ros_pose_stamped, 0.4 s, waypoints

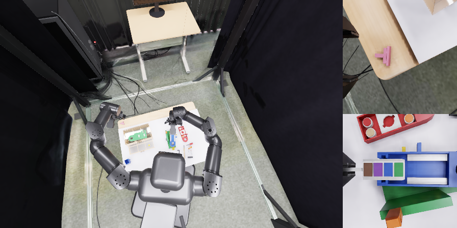R 458 -7 95, 1 0 -100, -8 100 0, 4. L 490 486 76, 11 -1 -99, 14 99 1, 58. Camera 66 -6 1294, 38 2 -92, 8 -100 2
right_pose: {position: {x: 0.4576, y: -0.0070, z: 0.0952}, orientation: {x: -0.039, y: 0.999, z: -0.001, w: 0.007}}
right_gripper: {position: 0.0043}
left_pose: {position: {x: 0.4904, y: 0.4863, z: 0.0760}, orientation: {x: 0.069, y: 0.996, z: -0.001, w: 0.056}}
left_gripper: {position: 0.0583}

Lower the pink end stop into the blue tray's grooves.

right_pose: {position: {x: 0.4581, y: -0.0082, z: 0.0832}, orientation: {x: -0.039, y: 0.999, z: -0.002, w: 0.008}}
right_gripper: {position: 0.0000}
left_pose: {position: {x: 0.4904, y: 0.4862, z: 0.0761}, orientation: {x: 0.070, y: 0.996, z: -0.001, w: 0.057}}
left_gripper: {position: 0.0576}
